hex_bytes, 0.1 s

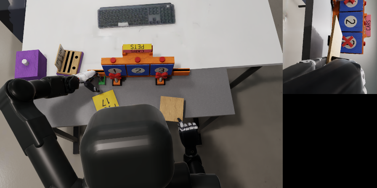R 150 1097 233, -44 19 88, -7 -98 18, 5, tips -21 98 164, -22 129 172, -27 102 120, -46 104 116, -64 103 111. L -216 1079 389, 47 84 -26, 5 27 96, 54, tips -6 82 167, -6 152 177, 7 100 122, 26 105 118, 44 108 116. Camera 1146, -2 95 31, 100 2 0

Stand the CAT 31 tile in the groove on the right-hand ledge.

8048268168B5876834FFF8008008008008008008008008008008008008008008008008008008008008005B7800800800800800800800800800800800800800800800
